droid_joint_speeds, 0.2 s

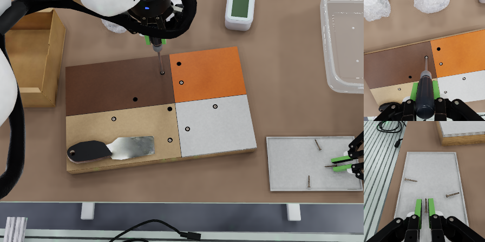R joints 48 -11 -65 -155 46 120 -142, 346 -333 27, -6 79 -61, 100 7 -1, 14. L joints -28 19 -2 -85 1 105 -30, 573 79 202, 0 0 -100, 3 -100 0, 27. Camera 153 0 856, 34 3 -94, 1 -100 -3

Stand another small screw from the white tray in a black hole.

[0.11, 0.20, -0.07, 0.01, 0.18, -0.05, -0.18, 0.83, 0.01, 0.00, 0.00, -0.04, 0.00, 0.04, 0.05, 1.00]
